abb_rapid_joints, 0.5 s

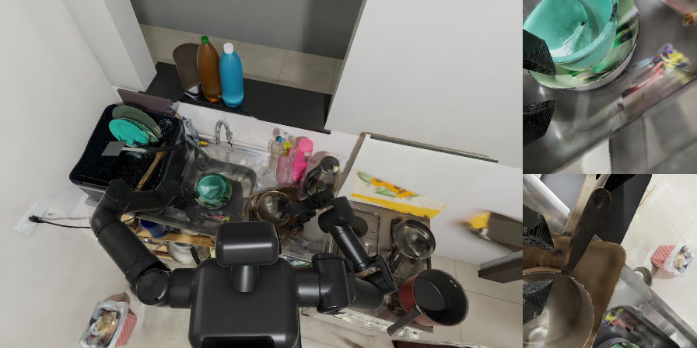R joints -2 -41 12 -124 21 11 93, 319 -157 130, -8 49 -87, 91 38 13, 36. L joints 83 134 34 -91 -8 7 -16, 498 288 -18, 36 -14 -92, -59 73 -34, 32. Camera -113 -28 1323, 49 -2 -87, -1 -100 2
T_ROB_R: MoveAbsJ [-2.4,-41.1,11.7,-124.5,20.7,11.3,92.8], vmax, fine, tool0;
T_ROB_R: g_MoveTo 36.2;
T_ROB_L: MoveAbsJ [83.2,133.8,34.2,-90.7,-8.4,6.6,-16.0], vmax, fine, tool0;
T_ROB_L: g_MoveTo 32.0;

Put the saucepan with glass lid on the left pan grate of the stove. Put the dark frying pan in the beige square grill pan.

T_ROB_R: MoveAbsJ [-11.5,-43.5,23.0,-108.5,17.3,-2.6,87.3], vmax, fine, tool0;
T_ROB_R: g_MoveTo 35.3;
T_ROB_L: MoveAbsJ [93.2,141.7,37.1,-77.3,-5.7,4.3,-12.8], vmax, fine, tool0;
T_ROB_L: g_MoveTo 22.1;
